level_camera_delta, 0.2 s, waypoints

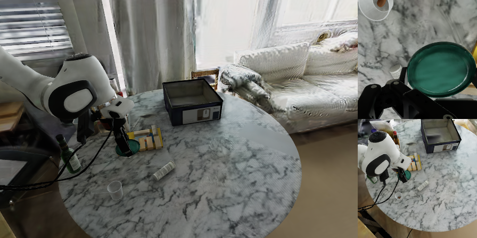R -194 484 521, 18 98 5, -36 2 93, 87. Camera 602, -1 57 82, 100 2 0

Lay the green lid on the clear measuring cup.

R484492463502497498460
